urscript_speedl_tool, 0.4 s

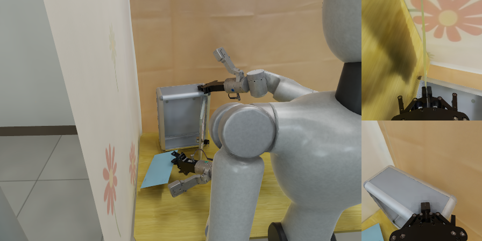R 80 507 1007, -72 36 60, 64 0 77, 0. L -24 726 803, -67 37 64, -34 -93 18, 1. Camera 804, 0 55 83, 100 0 0

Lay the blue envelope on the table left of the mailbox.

speedl(in_tool([0.000, 0.000, 0.000, 0.00, 0.00, 0.00]), a=5) # right
rq_move(255) # right
speedl(in_tool([0.036, 0.021, 0.046, 0.00, 0.01, 0.00]), a=5) # left
rq_move(255) # left
